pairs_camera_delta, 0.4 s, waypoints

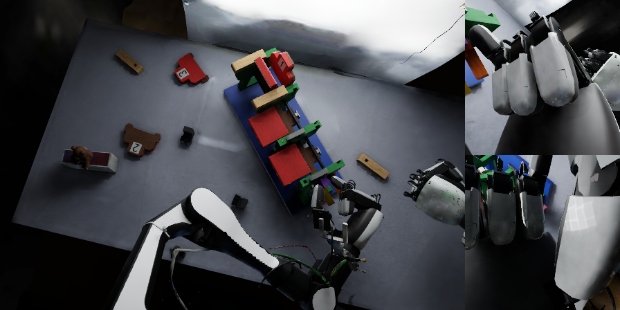R 458 49 858, 19 -5 98, 92 35 -16, 22, tips 44 98 70, 47 49 75, 26 78 11, 41 75 -2, 54 74 -18. L 207 65 850, -34 -51 79, 88 -46 8, 22, tips 40 -95 75, 40 -47 77, 23 -72 15, 36 -75 1, 52 -72 -12. Camera 985, 0 -24 -97

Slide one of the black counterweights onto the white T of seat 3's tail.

R: position x=+0 y=+0 z=+0 grip=-2 thumb thumb_x=+0 thumb_y=+0 thumb_z=+0 index index_x=+0 index_y=+0 index_z=+0 middle middle_x=+0 middle_y=+0 middle_z=+0 | L: position x=-5 y=-40 z=-30 rotation rx=-5.0 ry=+4.7 rz=+9.8 grip=+6
